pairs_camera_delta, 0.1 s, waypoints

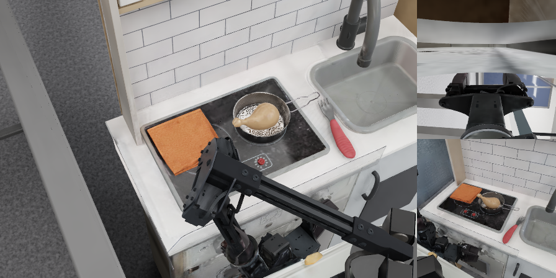R 195 132 912, 77 -47 42, 6 -61 -79, 56. Camera 766, 0 -58 -81

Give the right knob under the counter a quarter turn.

position x=-6 y=+4 z=-8 rotation rx=-1.3 ry=-1.3 rz=+2.2 grip=+1
